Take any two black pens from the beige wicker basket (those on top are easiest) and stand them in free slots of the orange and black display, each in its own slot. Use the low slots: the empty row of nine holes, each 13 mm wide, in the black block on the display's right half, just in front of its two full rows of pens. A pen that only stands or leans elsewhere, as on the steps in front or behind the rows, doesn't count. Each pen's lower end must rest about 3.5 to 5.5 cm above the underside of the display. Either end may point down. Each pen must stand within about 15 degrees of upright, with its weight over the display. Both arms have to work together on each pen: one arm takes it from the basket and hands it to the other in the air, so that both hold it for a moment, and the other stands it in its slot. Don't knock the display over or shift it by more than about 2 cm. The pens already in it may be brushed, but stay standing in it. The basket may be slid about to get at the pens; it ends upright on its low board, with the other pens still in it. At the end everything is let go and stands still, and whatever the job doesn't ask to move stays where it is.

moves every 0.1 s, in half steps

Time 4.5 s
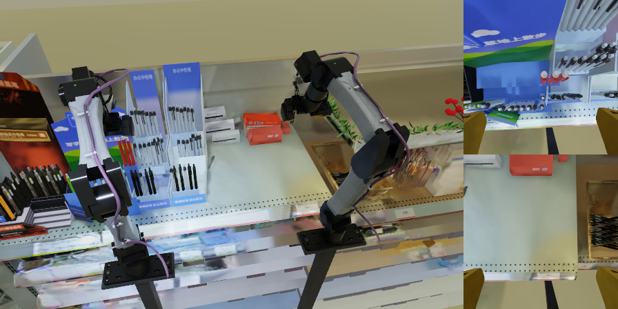C541 R554640459493588547598498518093 L404638433493586550599498517093

R499514527503508497460
R501526554505514495460
R501530562506516493460
R505536578508522492468
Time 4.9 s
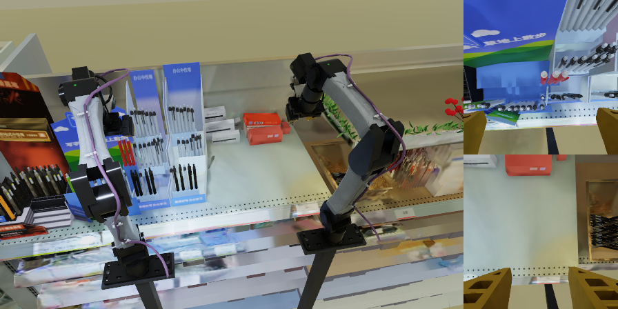C541 R553644463495589546599497516045 L404638433493586550599498517093

R511534585515526491477
R513538592517530490493
R512524573517524492500
R514526574517524492500
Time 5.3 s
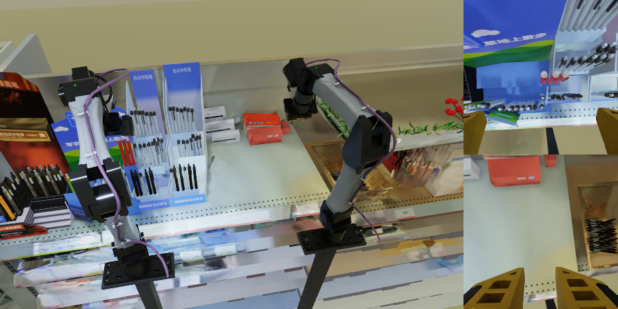C541 R553652474504588548599492507022 L404638433493586550599498517093

R519530577518528492500
R523542588519532490500
R519534571515526491500
R521534570517526492500
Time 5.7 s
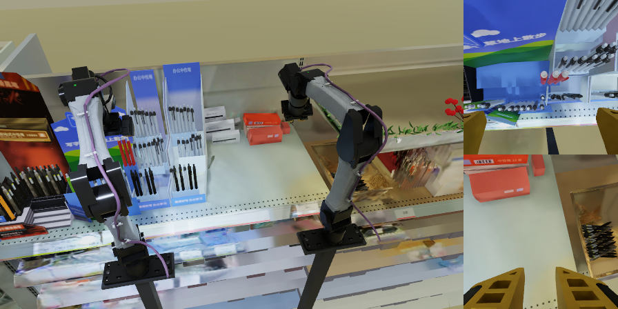C541 R555659484512586550599488497022 L404638433493586550599498517093

R525534571521528491500
R529546580521532489500
R525538564517526490500
R527540565519528490500
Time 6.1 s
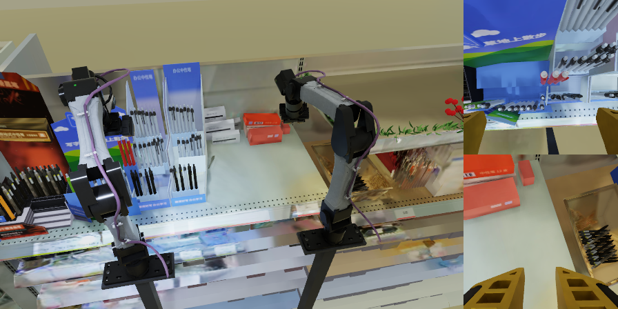C541 R557666492520583553598485486022 L404638433493586550599498517093

R531540564521530489500
R537552572522534487500
R531542556517528490500
R536544553519528488500
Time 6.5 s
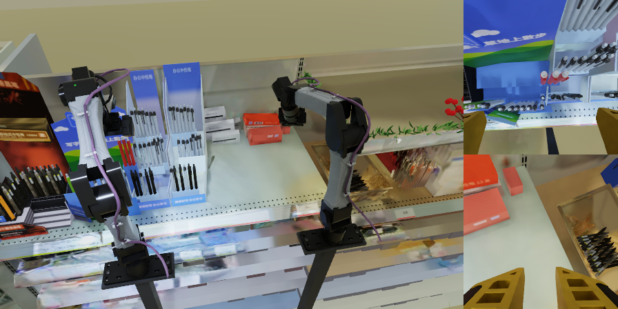C541 R559675499529579554595481476022 L404638433493586550599498517093

R540544554523530489500
R545556559526534488500
R538546547521530489500
R540546543524530488500
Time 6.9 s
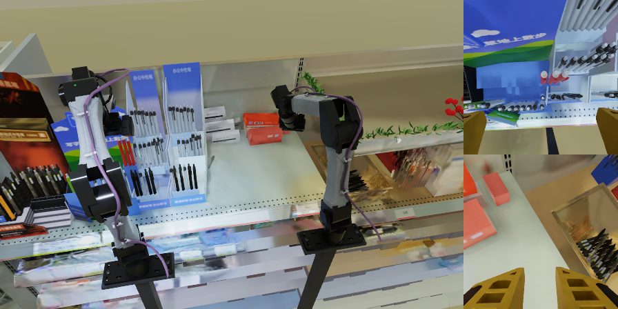C541 R563683505537575555592479465022 L404638433493586550599498517093

R544544544528532487500
R552556546528536487500
R559566544531540485500
R564566541535542484500
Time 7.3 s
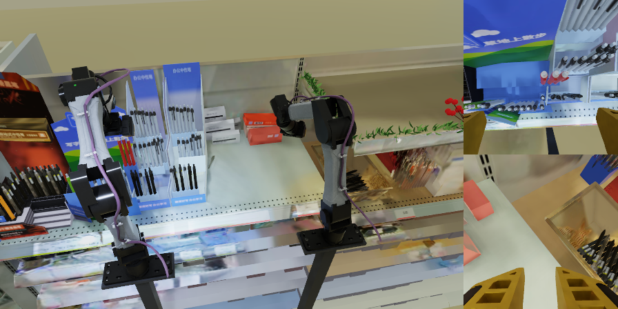C541 R569695510549567555584479451022 L404638433493586550599498517093

R555546535535538486500
R559534536540538488500
R561524536547542487500
R566518533551544486500
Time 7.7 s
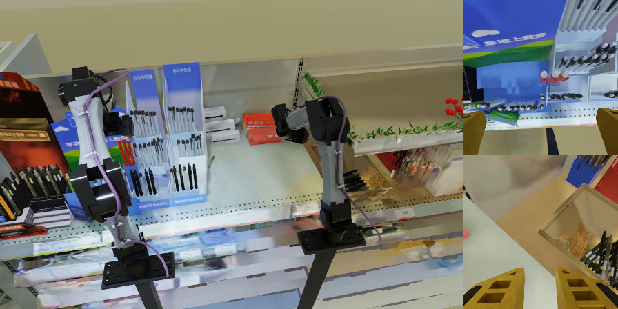C541 R576703515561556556575484436022 L404638433493586550599498517093

R566514531553544487500
R565500527554544489500
R563490527558544490500
R560484524558542490500
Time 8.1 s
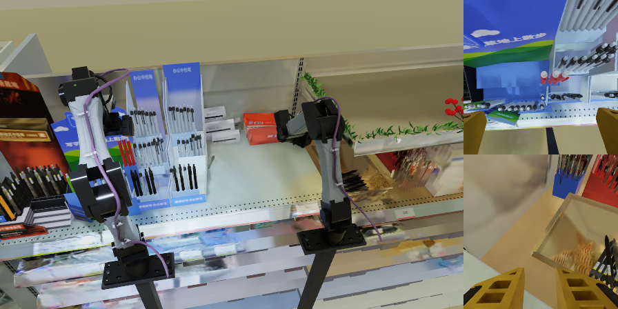C541 R584705520572542555562497422022 L404638433493586550599498517093

R557482521558542492500
R555480518559542495500
R553474518561540495500
R550468521563540497500
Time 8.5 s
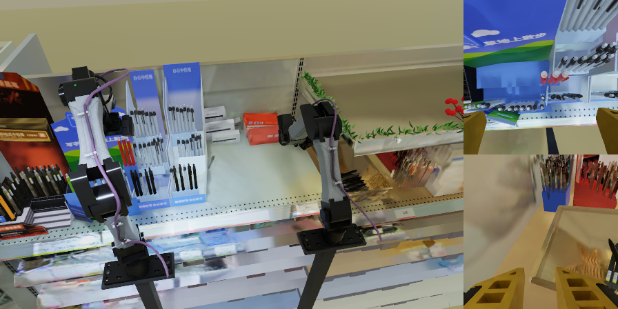C541 R590706522581529552550514414022 L404638433493586550599498517093

R547462525564538500500
R543460527565536502500
R541462527565532504500
R540466531564530506500
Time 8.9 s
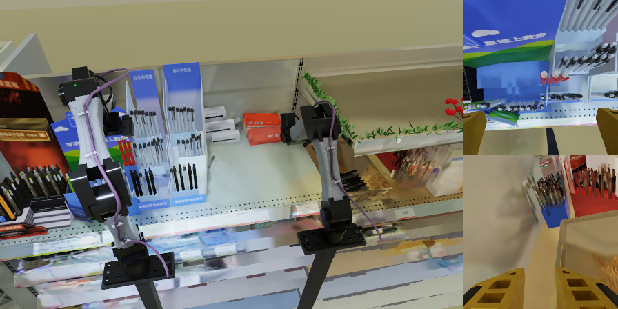C541 R596702527587517547538539416022 L404638433493586550599498517093

R539468535564526508500
R539468541563524510500
R539470543563522510500
R542480544563520512500
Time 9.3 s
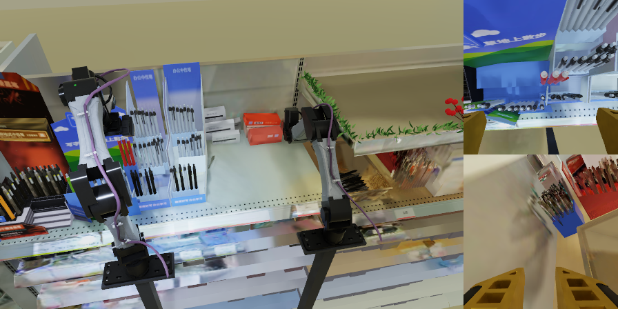C541 R601698534590509543528563428022 L404638433493586550599498517093

R545490542561518512500
R543500540557518511500
R541506540555516510500
R532510537551514509500
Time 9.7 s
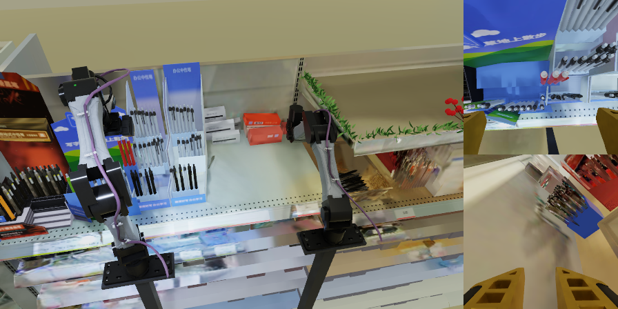C541 R607698542592503539521582446022 L404638433493586550599498517093

R526512536547512508500
R522510535542510507500
R523510533538510506500
R530508528532510504500
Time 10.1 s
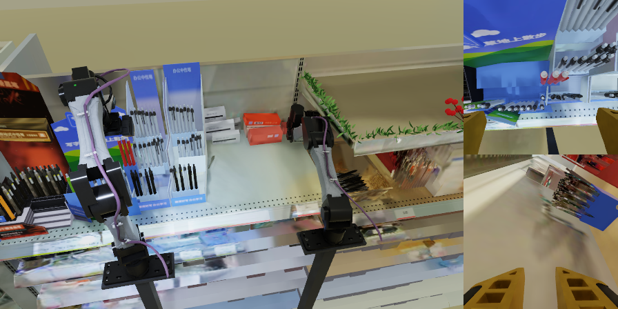C541 R609698549593497537517591463022 L404638433493586550599498517093

R537506524528512505500
R558512515518516503500
R577518507510520502500
R591526499494522500500
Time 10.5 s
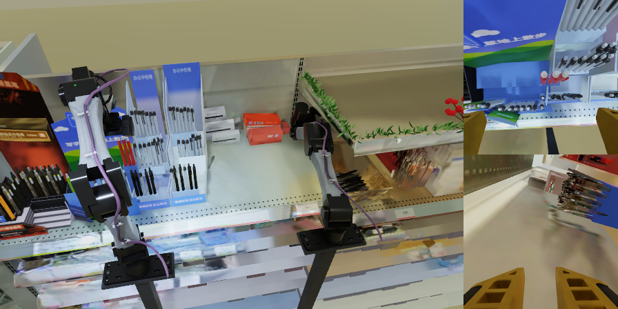C541 R615696553595494531514596476022 L404638433493586550599498517093

R600536490482522499500
R603540483475522500500
R598544482465520501500
R582548486458516502500
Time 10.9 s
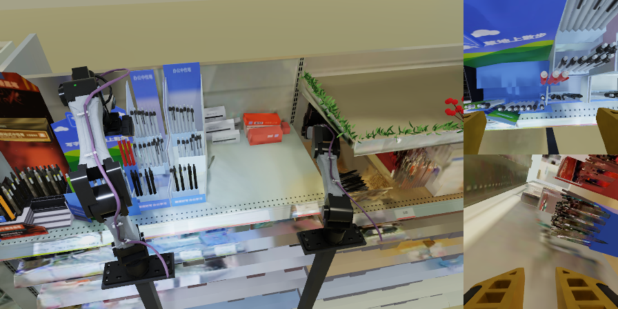C541 R633697550598496521511595469022 L404638433493586550599498517093

R571548487450514504500
R568548486445514504500
R556550483441512505500
R553548480440512507500
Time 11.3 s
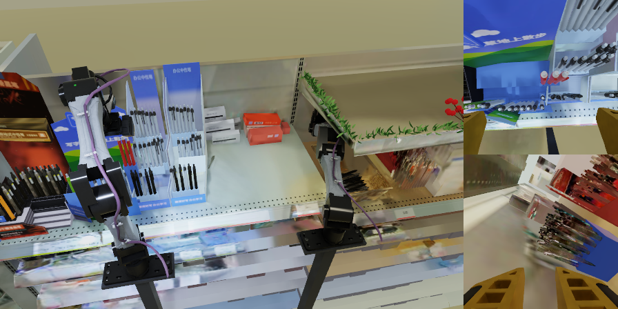C541 R642700549599501515507587452022 L404638433493586550599498517093

R540552479438510507500
R530544479442508508500
R521546476442508508500
R518548471442508510500
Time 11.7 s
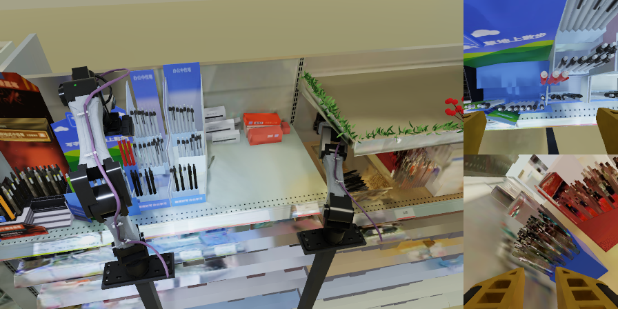C541 R646704547599507512503573431022 L404638433493586550599498517093

R515544467446508509500
R515552458446510509500
R510564453448510511500
R505566450452510510500
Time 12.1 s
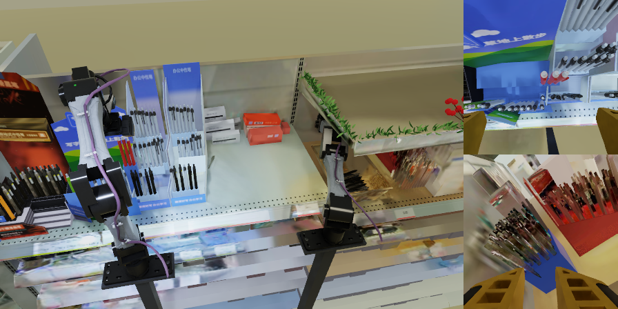C541 R647709543599514508498556417022 L404638433493586550599498517093

R499558448466510510500
R493560447477512511500
R490550444485514511500
R487534445492514508500
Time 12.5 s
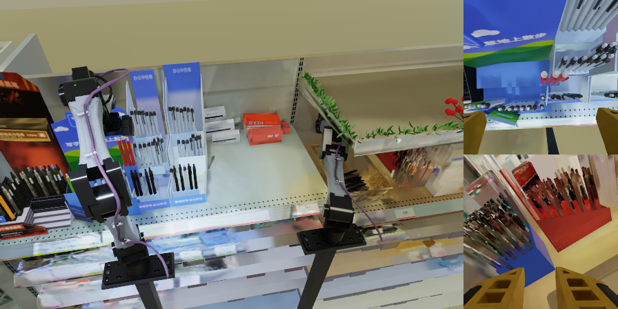C541 R647716538598521502492549413022 L404638433493586550599498517093

R490532442492516506500
R494532434488516505500
R496528429484516504500
R494526426481516503500
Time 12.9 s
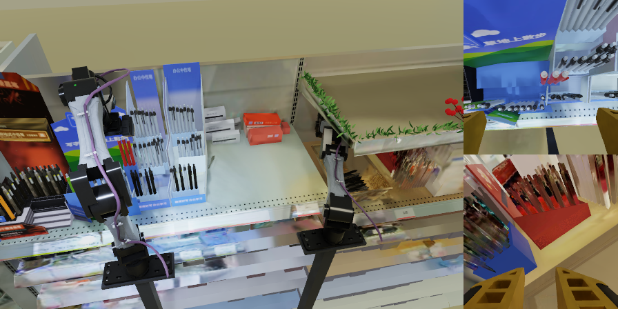C541 R646722531597525496484547413022 L404638433493586550599498517093

R491516423474514504500
R493504430472512503500
R495500441472510503500
R497486448467506502500
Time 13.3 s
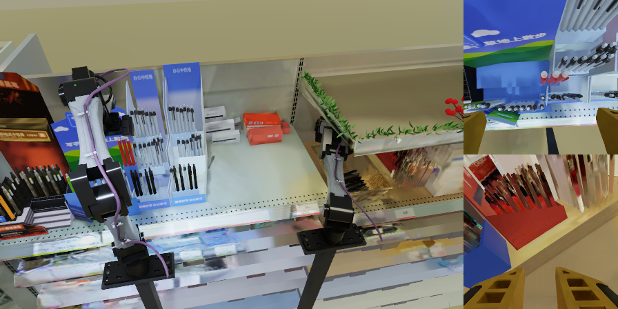C541 R644725523596527489479538410022 L404638433493586550599498517093

R497480454464504503500
R499482456460502502500
R501480465467502502500
R502480468460498504500
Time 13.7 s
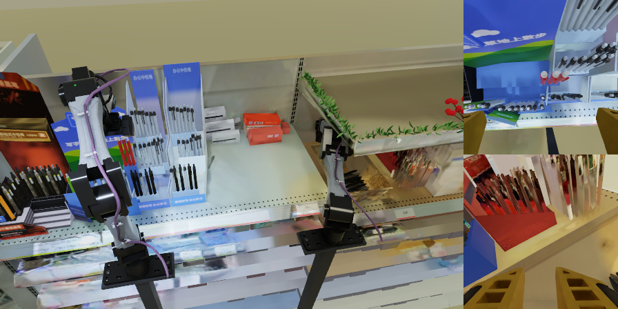C541 R644724519595528486478527406022 L404638433493586550599498517093

R503484466451496506500
R502492468453496505500
R501492471447492507500
R500492475440490509500
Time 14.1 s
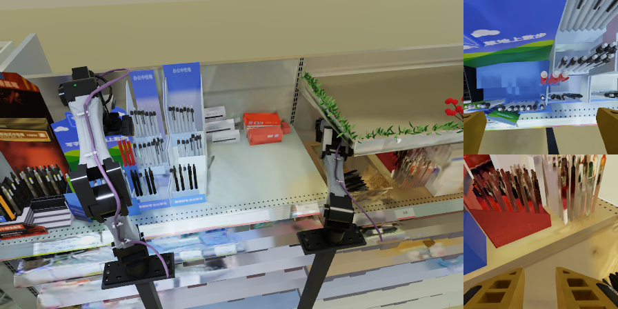C541 R643724518594529484480512403022 L404638433493586550599498517093

R499494479433486512500
R496494483431484513500
R498500483444488510500
R498502483457492506500
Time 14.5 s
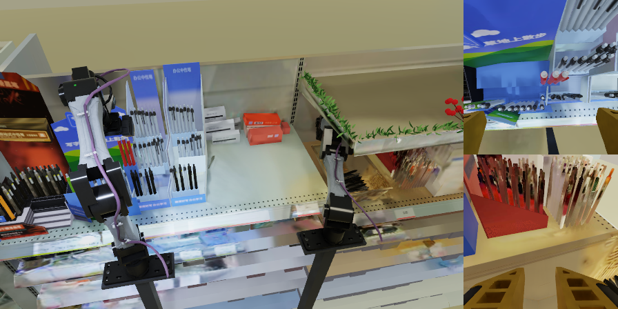C541 R643722518594531484486492401022 L404638433493586550599498517093

R499506481468496502500
R499514479473496501500
R499516479475498502500
R499514479477498500500
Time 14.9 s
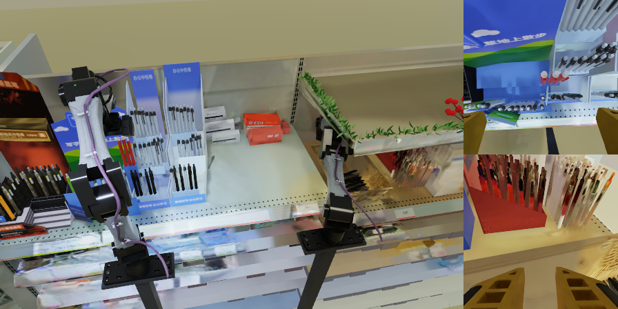C541 R643723517594531484488486402022 L404638433493586550599498517093

R500502485484498498500
R502502486484500498500
R501498488486500498500
R502492492490500498500
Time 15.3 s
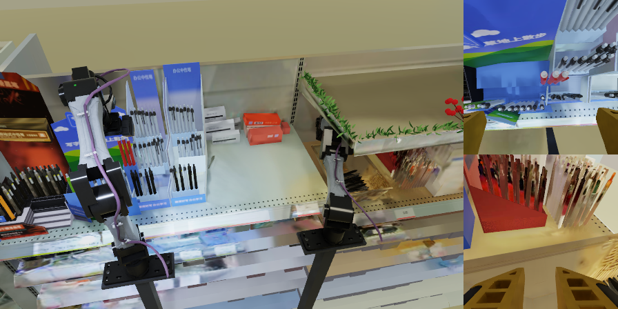C541 R643722518594532484488486402022 L404638433493586550599498517093

R500502484484500498500
R499510479482500497500
R499510479482500497500
R499512479482500497500
R499512479482500497500
R499510479482500497500
R499510479480500497500
R499512479482500497500
R499510479482500497500
R499510479482500497500
R499510479482500497500
R499510479482500497500
R501510480482500497500
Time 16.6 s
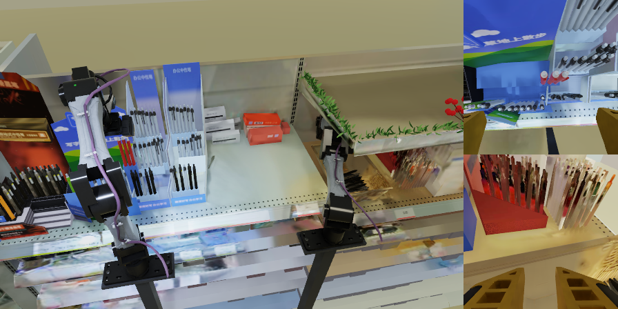C541 R643722518594532484488486402022 L404638433493586550599498517093

R501510482482500497500
R500510484484500498500
R502510486486500497500
R501504490490500498500
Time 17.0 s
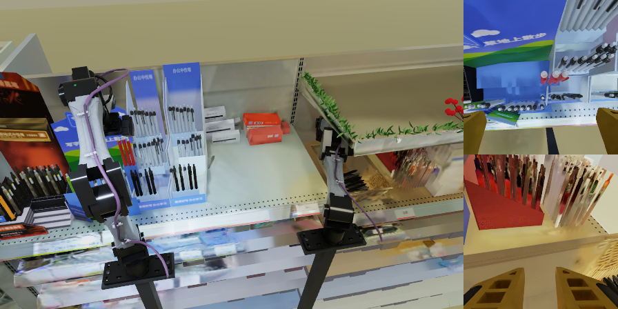C541 R643724516593532483488481403022 L404638433493586550599498517093

R501496494493500496500
R503492497495500497500
R503492497
R503496495495500497500
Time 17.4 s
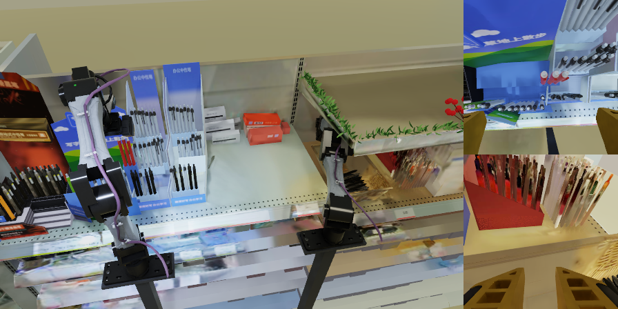C541 R643723516593532483488481403022 L404638433493586550599498517093

R501498494495500497500
R501498494495500497500
R501500494485496500500
R501504494479494503500
R500506494471492507500
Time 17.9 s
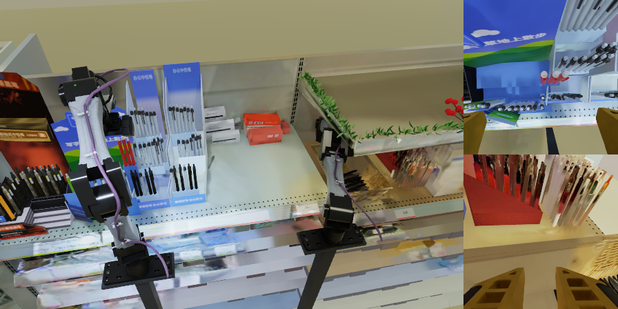C541 R642725516593532482490475404022 L404639433493586550599498517093

R500500498471490509500
R498502500472490511500
R499508498471490515500
R496508499473490518500
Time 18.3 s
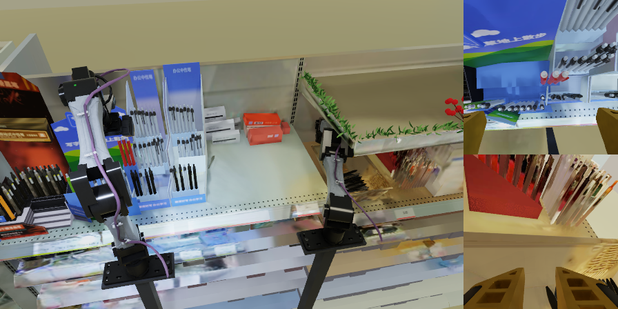C541 R642727515592534481496461408022 L404639433493586550599498517093

R496508501474490520500
R496508499476490521500
R494510499476490521500
R492510498478490523500
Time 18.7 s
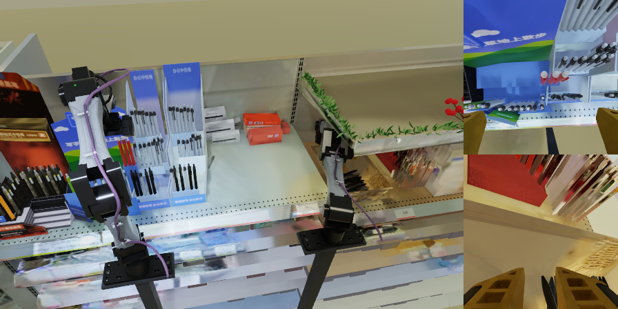C541 R640731514589541481505449414022 L404639433493586550599498517093

R493502502482490522500
R491502502482492522500
R491500502484492523500
R491496504486492521500
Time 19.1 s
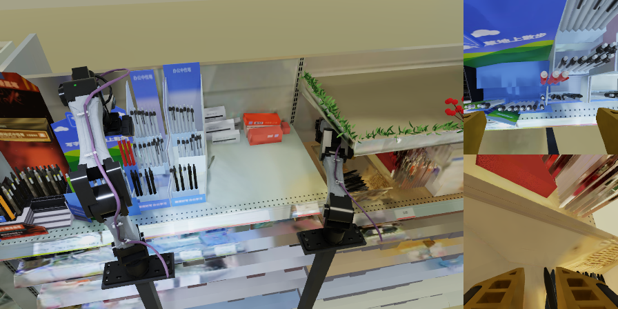C541 R639733515585548481513444418022 L404639433493586550599498517093

R487512493479492524500
R482520489478490529500
R476524490477488533500
R483520502490492522500
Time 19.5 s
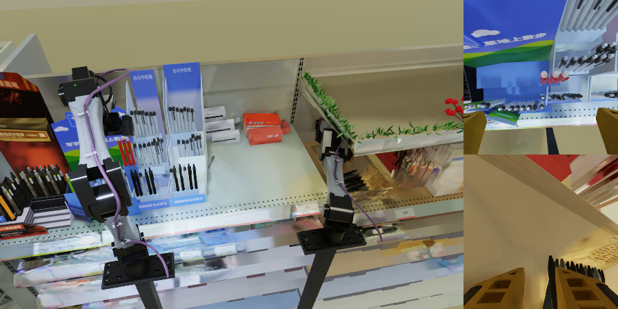C541 R636737514580557480524440424022 L404639433493586550599498517093

R494504517505496512500
R499494535522500502500
R504490550532500498500
R503488561540502496500
